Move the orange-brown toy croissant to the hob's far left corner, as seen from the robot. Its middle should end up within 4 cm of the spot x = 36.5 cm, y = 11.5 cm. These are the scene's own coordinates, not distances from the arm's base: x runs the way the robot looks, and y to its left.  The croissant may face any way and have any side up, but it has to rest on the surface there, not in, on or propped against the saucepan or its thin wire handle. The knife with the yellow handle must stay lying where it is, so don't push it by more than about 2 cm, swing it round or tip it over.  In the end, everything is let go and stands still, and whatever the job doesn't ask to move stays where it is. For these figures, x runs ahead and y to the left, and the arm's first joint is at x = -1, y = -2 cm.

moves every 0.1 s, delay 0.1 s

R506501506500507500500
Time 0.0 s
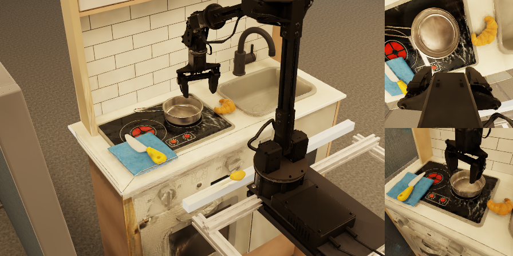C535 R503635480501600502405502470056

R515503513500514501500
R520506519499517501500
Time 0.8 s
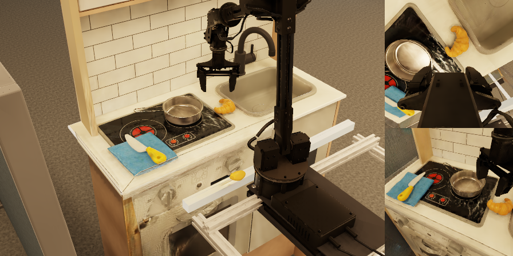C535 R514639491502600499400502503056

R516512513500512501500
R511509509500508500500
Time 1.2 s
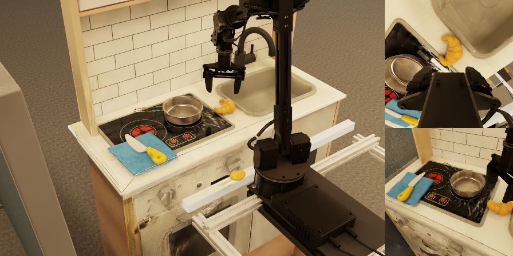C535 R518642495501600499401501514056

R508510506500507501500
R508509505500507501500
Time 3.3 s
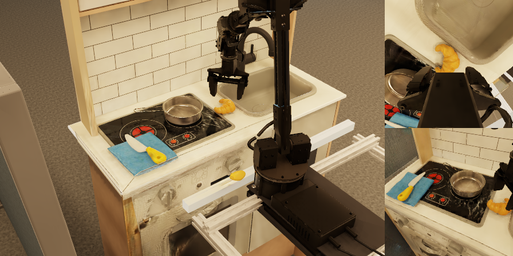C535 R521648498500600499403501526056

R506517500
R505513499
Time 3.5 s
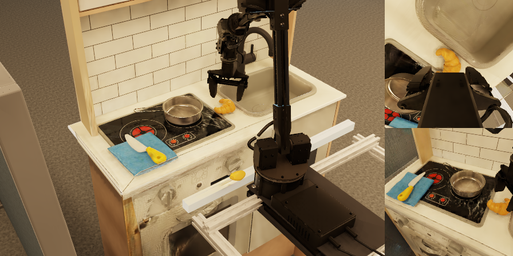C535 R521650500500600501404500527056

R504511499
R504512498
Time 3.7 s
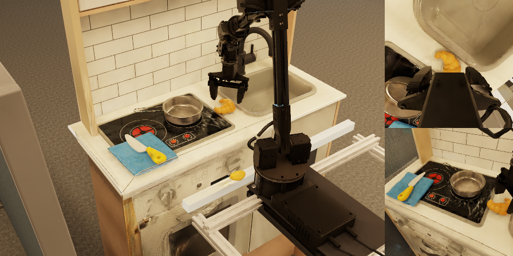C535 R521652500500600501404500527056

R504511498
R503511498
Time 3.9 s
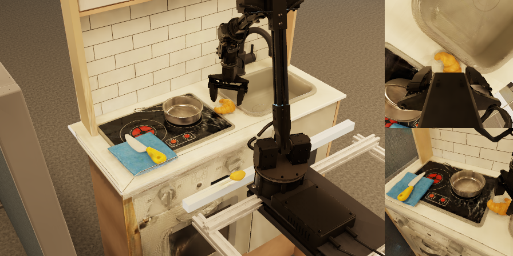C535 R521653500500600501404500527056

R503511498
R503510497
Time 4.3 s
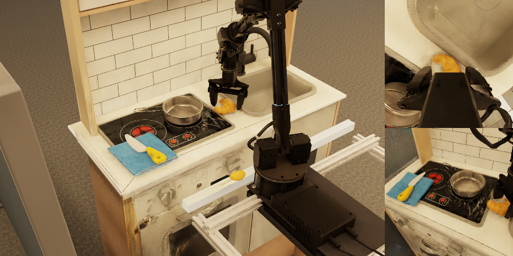C535 R521656500500600501404500527050

R503502499499501500460
R503502499499501500471
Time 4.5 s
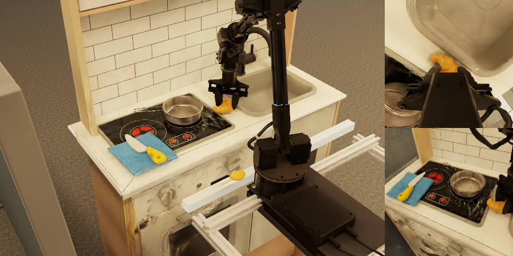C535 R521656500500600501404500527030

R503503499499501500471
R503502498499501500471
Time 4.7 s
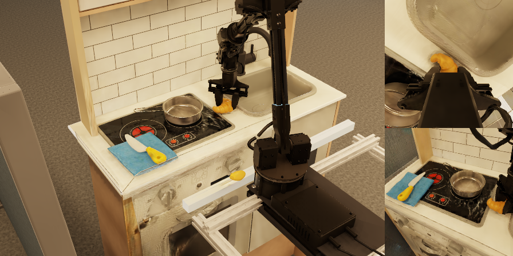C535 R521656500500600501404500527029

R503502498
R503503499
R503502499
R503502499
R503503499
R503502499
R503502498
R503503499
R503502499
R503502499
R503503499
R503502499
R503502498
R503491499
R502479499
R493467496
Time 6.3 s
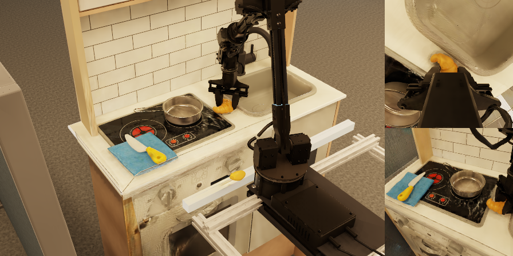C535 R522656499501600498404501527029

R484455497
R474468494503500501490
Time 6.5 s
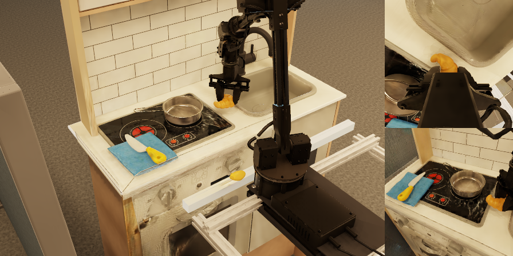C535 R521649498501600496404502529029

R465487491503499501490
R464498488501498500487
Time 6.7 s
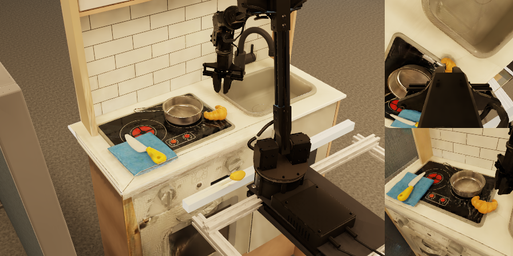C535 R516644497501600499405501530007

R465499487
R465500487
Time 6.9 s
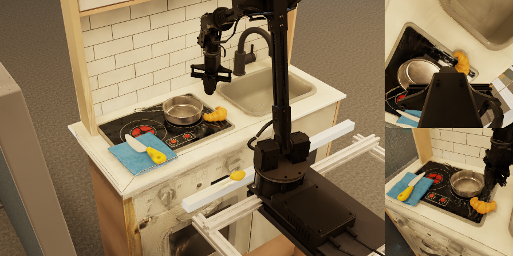C535 R509644495501600499404501529000

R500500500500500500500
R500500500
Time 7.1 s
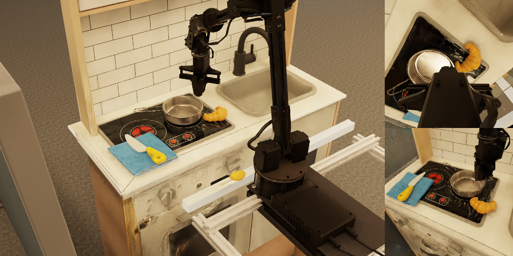C535 R503643493500600500404500528000

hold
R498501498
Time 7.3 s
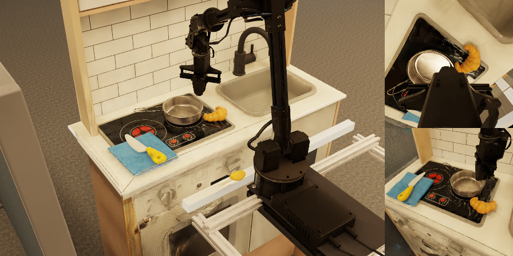C535 R504643493500600500404500529000

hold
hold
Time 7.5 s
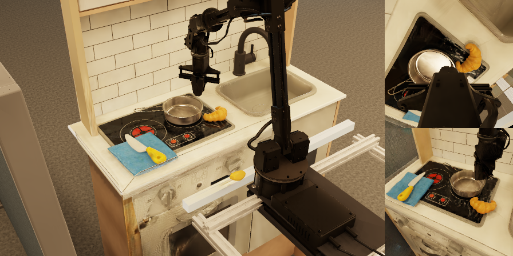C535 R504643493500600500404500529000

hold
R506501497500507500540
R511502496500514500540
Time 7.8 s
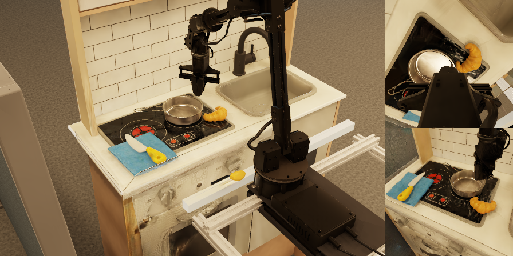C535 R504643493500600500404500529000

R516505495499516500535
R519505494500516500515
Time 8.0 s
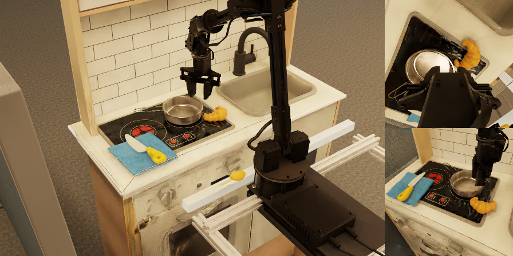C535 R505644492501600498408502539035

R514502497501510501500
R513502497501509501500
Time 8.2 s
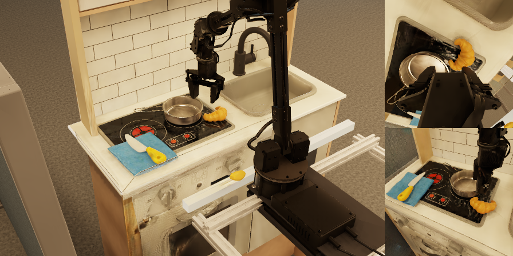C535 R508645491501600498412502547044

R513503497501510500500
R514503496500511500500
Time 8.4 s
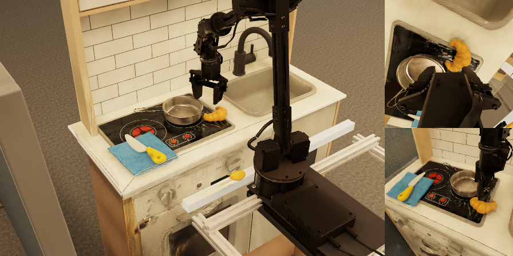C535 R510646490501600499414502552044

R509501498500507501500
R508501499501505501500
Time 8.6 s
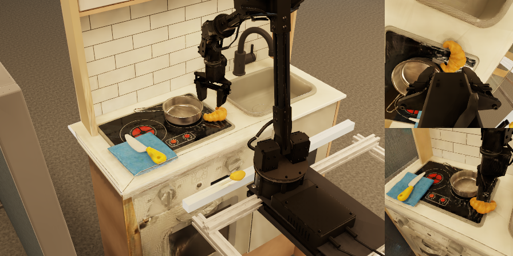C535 R512646489501600498418502557044

R508502499501506501500
R509502498500507500500
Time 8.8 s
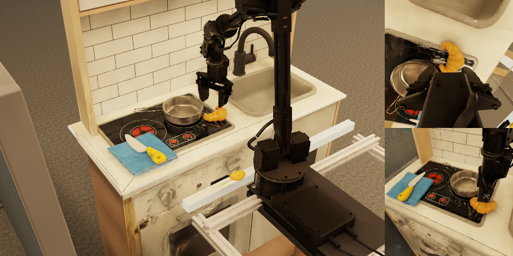C535 R513647489501600498419502559044

R508502498500508500500
R509503498501507501500
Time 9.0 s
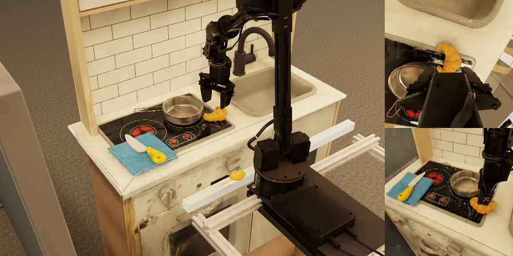C535 R515647489501600498422502563044

R507502498501505501500
R504500499500503500500
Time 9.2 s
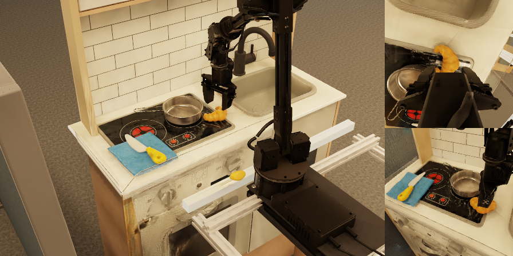C535 R515648488501600498424502565044

R502499500
R502499500
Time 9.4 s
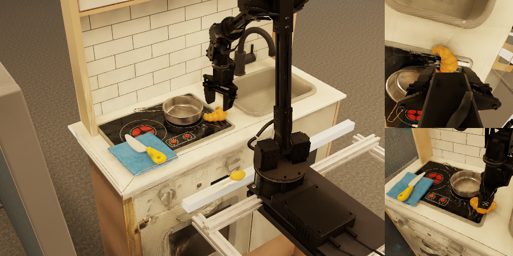C535 R516648488501600498425502566044

hold
R502499501
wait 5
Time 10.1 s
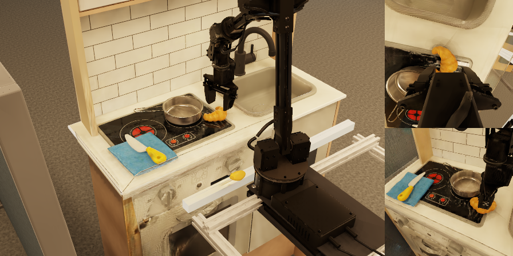C535 R516648488501600498425502567044

hold
hold
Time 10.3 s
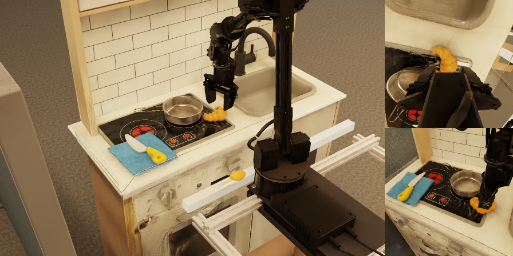C535 R517648488501600499426502567044

hold
R501508500
R503513500
R504515499
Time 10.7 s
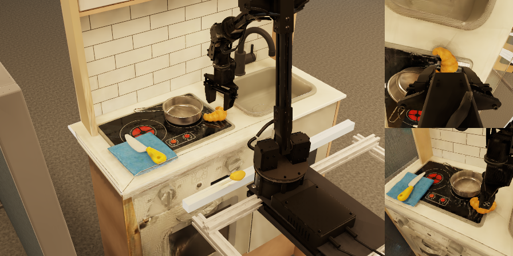C535 R517648489500600500426500567044

R503513498
R501512498
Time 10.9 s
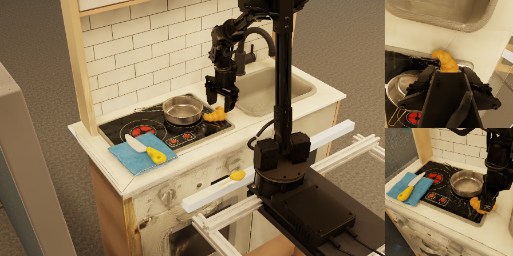C535 R517650489500600501426500568044

R500511499
R501511499
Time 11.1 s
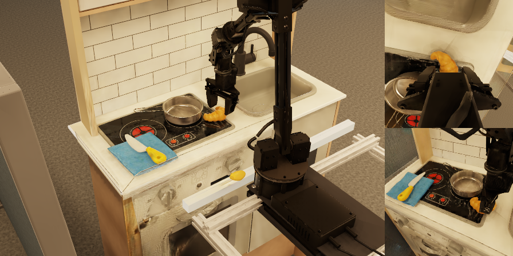C535 R517652489500600501426500568044

R500512498
R500512498
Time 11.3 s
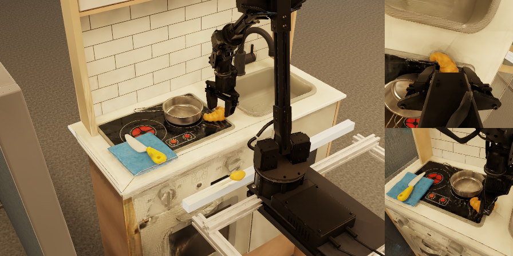C535 R518653489500600501426500568044

R500509498
R500506498499500500460
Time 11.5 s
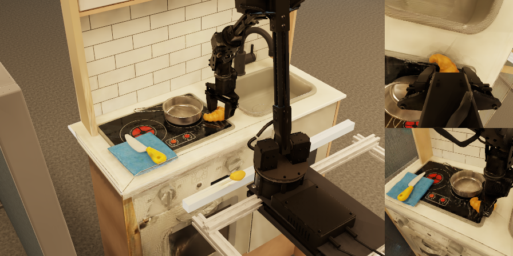C535 R518655489500600500426500568044

R500503499500500500460
R500503499499499500469
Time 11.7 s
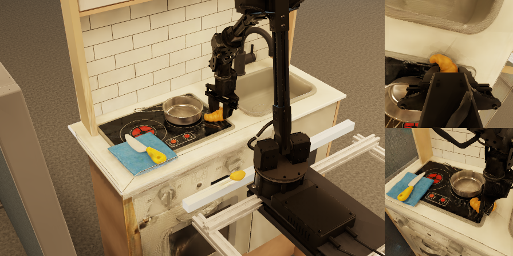C535 R518655489500600501426500568030

R500504498499499500471
R500503499499500500472
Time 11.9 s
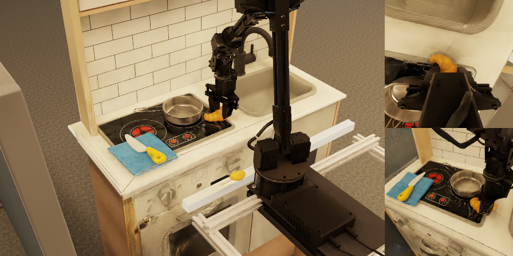C535 R518655489500600501426500568029

R500503499499500500472
R500503499
R500503498
R500503499
R500504499
R500503498
R500503499
R500504499
R500503498
R500503498
R500504499
R500504499
R500503499
R500503498
R504492497
R509481498
R500467497
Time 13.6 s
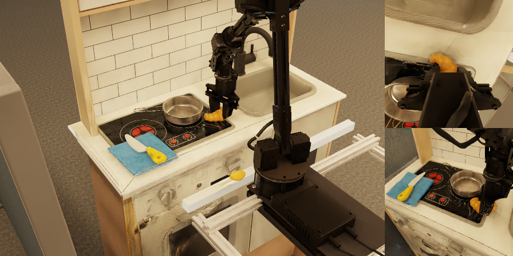C535 R518654489501600500427501568029

R488455499
R473469498502495501490
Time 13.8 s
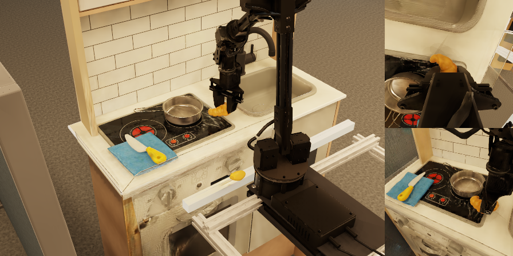C535 R520648487501600497428503569029

R463487499503492501490
R459497495500490500490
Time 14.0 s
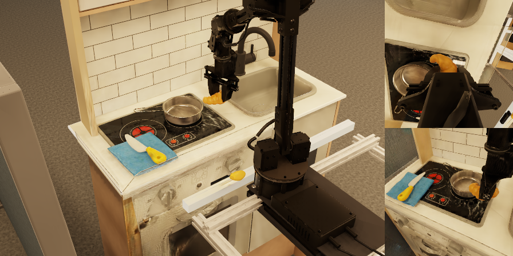C535 R515642487500600500426500568029

R472499496499493500490
R472502495499493500490
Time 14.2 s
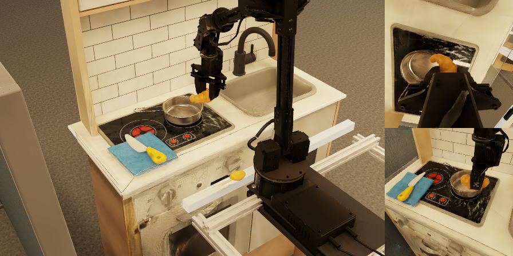C535 R508641487500600501423499563029

R467503494499493499490
R460503493499491499490
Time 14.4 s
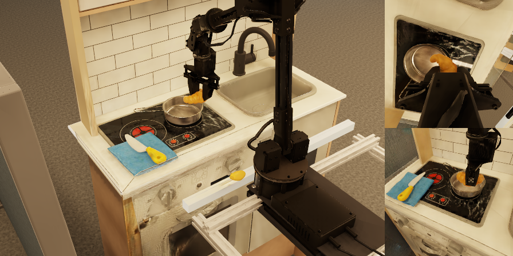C535 R503641486500600501421499561029

R472503494499492499490
R473503494499493500490
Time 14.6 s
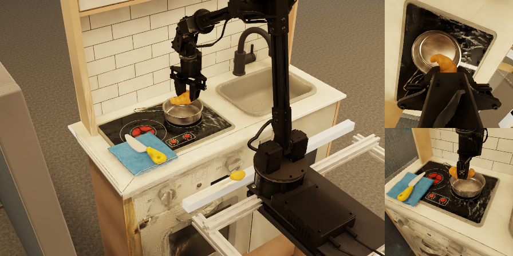C535 R496641485500600500418500557029

R467502493500493500490
R460503492500491500490
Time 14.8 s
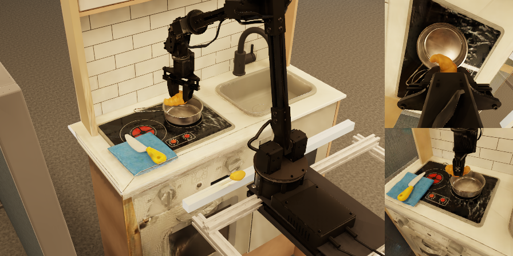C535 R492641484500600501416499554029

R472504493499493499490
R473504493499494499490
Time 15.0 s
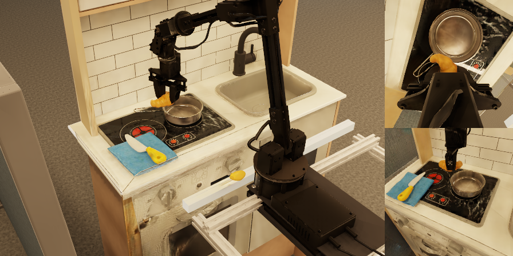C535 R485641483499600501413499549029

R467503493499492499490
R461503492499491499490
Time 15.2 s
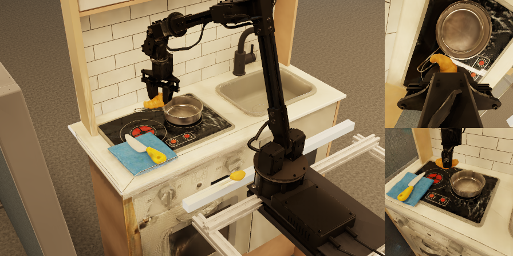C535 R482641483500600500412499548029

R473504492499493499490
R476512493500493499490
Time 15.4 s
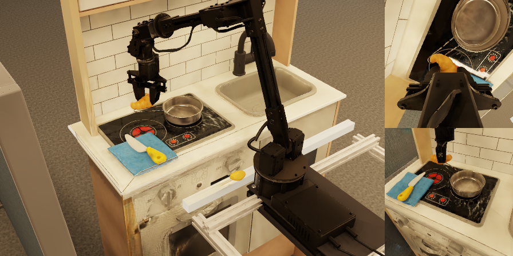C535 R473641481500600500409500542029

R474518494500493499490
R472520494499493499490
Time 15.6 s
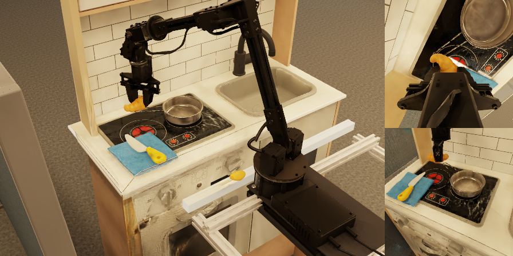C535 R469642480500600500408500539029

R477518493499493499490
R486517496500496500490
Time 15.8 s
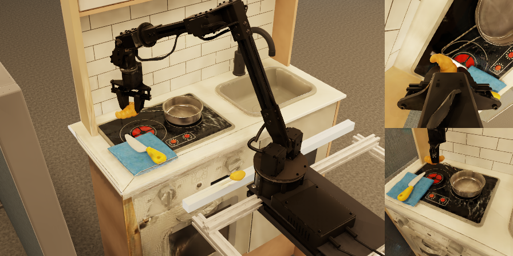C535 R465645479500600500407500536029

R492517497
R495517498
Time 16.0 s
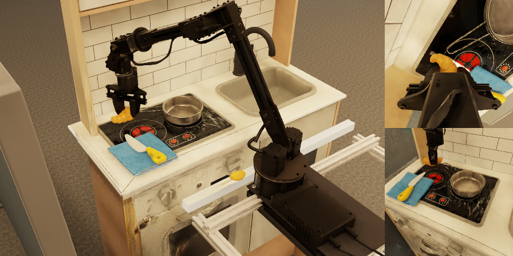C535 R462648479500600499406501534029

R496515497
R497512497
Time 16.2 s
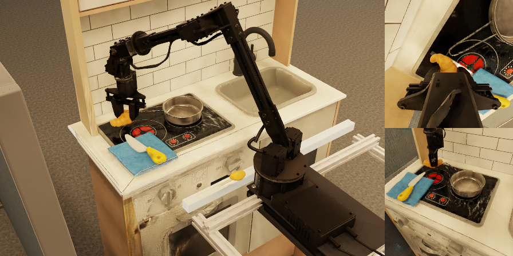C535 R462651479500600500406500534029

R497511497
R497511498
